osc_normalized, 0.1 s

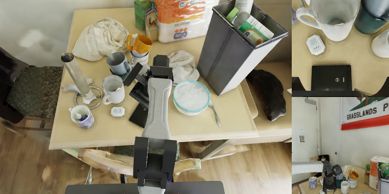R 507 -31 90, 26 40 -88, 85 -52 1, 51. Camera 149 -9 788, 48 -2 -88, -4 -100 0

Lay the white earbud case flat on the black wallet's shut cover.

[0.001, 0.061, 0.027, -0.002, -0.074, -0.116, -0.72]
